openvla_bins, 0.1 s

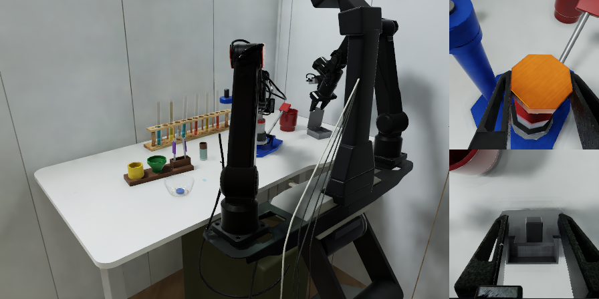R 389 -168 1432, -19 67 71, 90 -17 40, 40. L 128 -150 1216, 17 -3 99, 98 7 -17, 42. Camera 501, 0 -92 -39

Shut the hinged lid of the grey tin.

132 134 122 131 128 129 106 128 128 128 128 128 128 80
